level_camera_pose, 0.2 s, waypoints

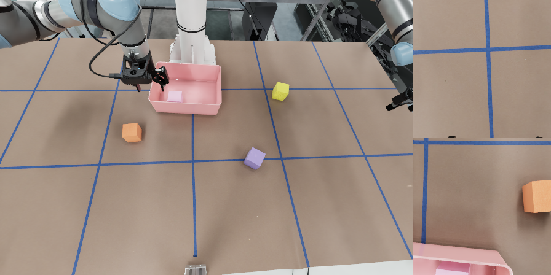R -191 520 435, 0 100 0, -100 0 -6, 88. L 772 501 365, 2 100 1, -100 2 -1, 87. Camera 698, 4 91 41, 100 -5 0
R452630359500600500400500494088 L693625341502600501400502499087

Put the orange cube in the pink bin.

R452630358
